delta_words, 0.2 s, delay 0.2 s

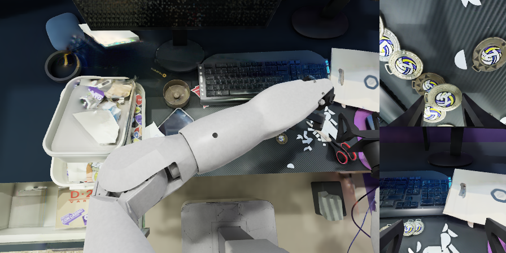R 473 579 170, -3 33 94, 100 0 3, 89. L 292 686 196, -1 100 1, -39 1 -92, 40. Camera 714, 3 97 23, 100 -3 0

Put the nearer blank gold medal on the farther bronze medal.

R down 2 near 1 L right 3 up 4 away 4 tipaway 0 close 4
